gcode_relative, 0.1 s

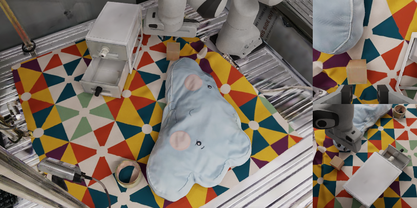R 318 -51 180, -15 -24 -96, 84 -55 1, 30. Camera 706 544 869, -25 -44 -87, -88 48 1

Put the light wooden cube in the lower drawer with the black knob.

G91 G1 X-7.9 Y-1.2 Z-2.5 A0.1 B-0.1 C0.4 S70.2
